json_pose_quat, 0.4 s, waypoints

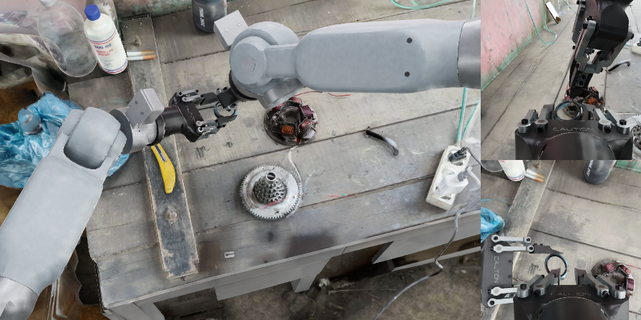R 617 -18 172, 37 5 -93, 28 -96 6, 23. L 623 0 147, 34 -79 -51, -94 -29 -16, 44. Camera 111 87 1006, 42 -9 -90, -22 -98 0
{"right": {"position": [0.617, -0.018, 0.172], "rotation": [0.001, 0.971, 0.146, 0.189], "gripper": 0.023}, "left": {"position": [0.623, 0.000, 0.147], "rotation": [0.234, 0.675, -0.546, 0.438], "gripper": 0.044}}

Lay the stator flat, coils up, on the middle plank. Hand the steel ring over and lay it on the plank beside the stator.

{"right": {"position": [0.625, -0.013, 0.145], "rotation": [0.002, 0.971, 0.146, 0.188], "gripper": 0.021}, "left": {"position": [0.623, -0.001, 0.147], "gripper": 0.000}}
